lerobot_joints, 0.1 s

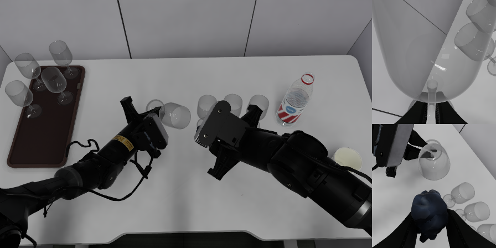R joints 46 77 -69 -7 46 -12, 270 -52 307, 54 43 -73, 79 -55 26, 27. L joints -32 96 -41 -1 -32 54, 390 72 186, 81 -48 -33, -54 -38 -75, 7. Camera -4 1 866, 47 0 -88, 0 -100 0
{"right_j1.pos": 45.6, "right_j2.pos": 76.7, "right_j3.pos": -69.5, "right_j4.pos": -7.2, "right_j5.pos": 46.1, "right_j6.pos": -12.4, "right_grip.pos": 27, "left_j1.pos": -31.8, "left_j2.pos": 96.1, "left_j3.pos": -40.5, "left_j4.pos": -0.8, "left_j5.pos": -32.4, "left_j6.pos": 54.0, "left_grip.pos": 7}

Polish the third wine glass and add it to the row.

{"right_j1.pos": 45.2, "right_j2.pos": 76.6, "right_j3.pos": -69.3, "right_j4.pos": -7.1, "right_j5.pos": 45.9, "right_j6.pos": -12.6, "right_grip.pos": 0, "left_j1.pos": -35.0, "left_j2.pos": 96.5, "left_j3.pos": -42.5, "left_j4.pos": 0.3, "left_j5.pos": -31.7, "left_j6.pos": 58.0, "left_grip.pos": 0}
